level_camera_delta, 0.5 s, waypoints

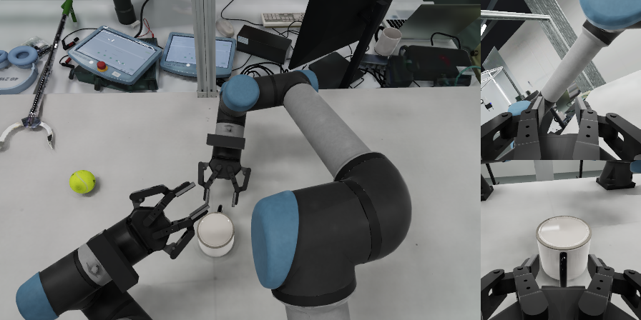R -18 739 323, -11 46 -88, -99 1 12, 59. L -61 508 221, 82 -15 55, 54 54 -65, 38. Camera 827, 4 86 51, 100 -4 0

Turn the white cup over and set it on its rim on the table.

R502449511501500500501 L500500500500500500501
